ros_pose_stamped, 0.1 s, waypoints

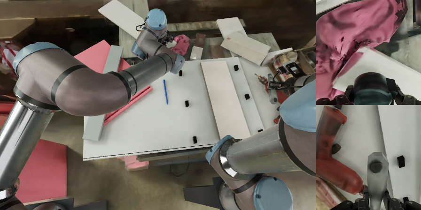R 408 -602 124, 50 -14 -86, 27 96 0, 27. L 805 -157 36, 50 -19 -84, 32 95 -3, 70. Camera 70 8 772, 42 -12 -90, -13 -99 7
right_pose: {position: {x: 0.4078, y: -0.6019, z: 0.1235}, orientation: {x: 0.130, y: 0.954, z: -0.036, w: 0.267}}
right_gripper: {position: 0.0272}
left_pose: {position: {x: 0.8055, y: -0.1567, z: 0.0358}, orientation: {x: 0.152, y: 0.948, z: -0.057, w: 0.273}}
left_gripper: {position: 0.0703}

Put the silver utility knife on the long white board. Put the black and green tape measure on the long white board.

right_pose: {position: {x: 0.4084, y: -0.6024, z: 0.1233}, orientation: {x: 0.131, y: 0.954, z: -0.035, w: 0.266}}
right_gripper: {position: 0.0000}
left_pose: {position: {x: 0.8062, y: -0.1606, z: 0.0178}, orientation: {x: 0.151, y: 0.948, z: -0.057, w: 0.276}}
left_gripper: {position: 0.0306}
